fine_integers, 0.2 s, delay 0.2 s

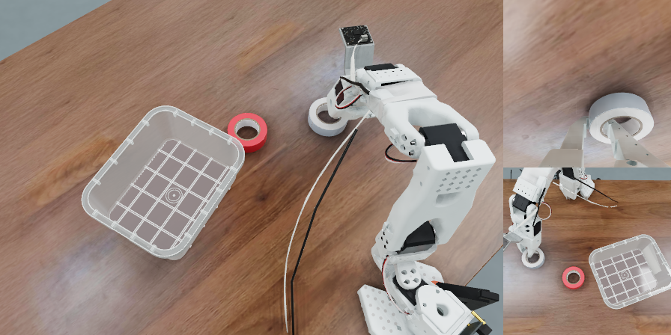R 207 -139 17, 29 -18 -94, 53 84 0, 13. Camera 24 199 542, 35 -29 -89, -65 -76 0
20749,-13884,1698,7811,26940,-1372,1320

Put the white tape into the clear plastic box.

20983,-13098,4463,7534,26974,-1344,0
